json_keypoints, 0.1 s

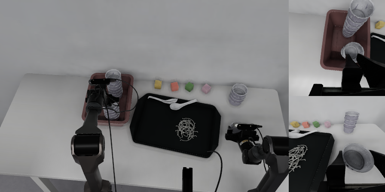R 355 -292 64, 86 1 -51, 1 -100 0, 76. L 401 331 167, 49 2 -87, 7 -100 1, 26. Camera -322 98 1237, 58 4 -81, 7 -100 0
{"right": {"points": [251.3, -292.9, 124.8, 354.1, -243.6, 63.9, 355.3, -339.7, 64.0]}, "left": {"points": [342.6, 328.9, 271.4, 402.5, 308.6, 166.9, 399.5, 354.3, 166.3]}}

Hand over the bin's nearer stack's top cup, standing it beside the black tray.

{"right": {"points": [248.9, -299.8, 121.8, 352.4, -257.1, 61.1, 352.1, -342.3, 60.5]}, "left": {"points": [343.0, 339.9, 268.4, 403.7, 322.9, 163.7, 398.6, 369.2, 163.6]}}
